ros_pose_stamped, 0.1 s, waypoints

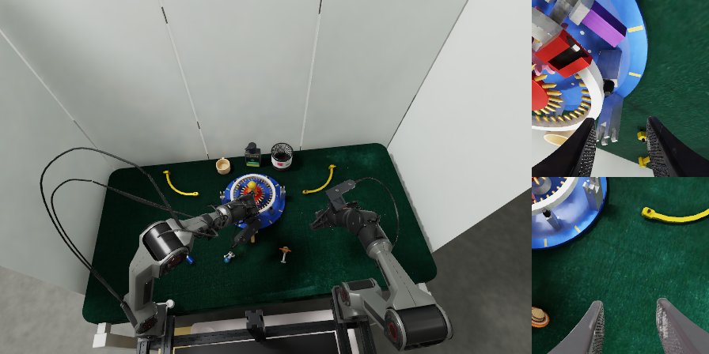R 249 -251 183, 52 21 -83, 39 -92 0, 37. L 319 46 110, 42 21 -88, -66 74 -14, 36. Camera -141 -42 1051, 53 -3 -85, -8 -100 -1
right_pose: {position: {x: 0.2485, y: -0.2509, z: 0.1834}, orientation: {x: -0.937, y: -0.188, z: -0.288, w: 0.057}}
right_gripper: {position: 0.0373}
left_pose: {position: {x: 0.3187, y: 0.0465, z: 0.1103}, orientation: {x: -0.362, y: 0.900, z: 0.021, w: 0.242}}
left_gripper: {position: 0.0357}

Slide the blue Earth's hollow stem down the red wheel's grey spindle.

right_pose: {position: {x: 0.2491, y: -0.2508, z: 0.1830}, orientation: {x: -0.939, y: -0.184, z: -0.284, w: 0.059}}
left_pose: {position: {x: 0.2860, y: 0.0509, z: 0.1060}, orientation: {x: -0.552, y: 0.816, z: -0.001, w: 0.172}}
left_gripper: {position: 0.0415}
